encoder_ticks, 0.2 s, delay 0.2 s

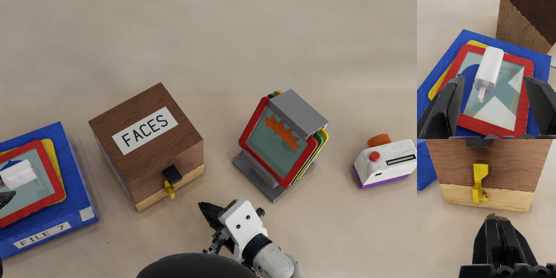R joints -7 -17 24 -21 11 24 16, 282 18 51, 63 72 -28, 75 -66 0, 0. L joints -2 74 25 22 -37 17 -76, 268 332 137, 67 -56 -50, -64 -77 0, 56. Camera -3 -3 859, 45 3 -89, 7 -100 1
1964,1851,2319,1809,2178,2321,2229,0,2027,2891,2336,2304,1622,2246,1187,56

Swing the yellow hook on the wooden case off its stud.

1963,1865,2338,1824,2166,2293,2226,0,2029,2894,2333,2304,1619,2245,1188,55
